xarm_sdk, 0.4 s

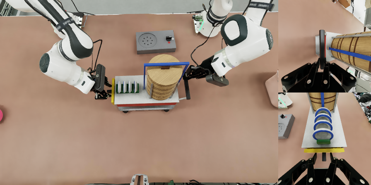R 529 -146 159, -1 51 -86, 100 3 0, 56. L 481 255 219, 1 -58 -82, 2 -82 58, 20. Camera 829 27 933, -35 -2 -94, 0 100 -2
right.set_servo_cartesian([529.3, -146.3, 158.9, 179.8, -30.5, 91.8])
right.set_gripper_position(530)
left.set_servo_cartesian([481.2, 255.3, 218.6, 144.9, 0.5, 1.2])
left.set_gripper_position(192)

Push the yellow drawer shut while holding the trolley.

right.set_servo_cartesian([532.5, -139.2, 161.0, 180.0, -30.2, 91.8])
right.set_gripper_position(534)
left.set_servo_cartesian([481.1, 255.0, 219.6, 144.8, 0.4, 1.3])
left.set_gripper_position(0)
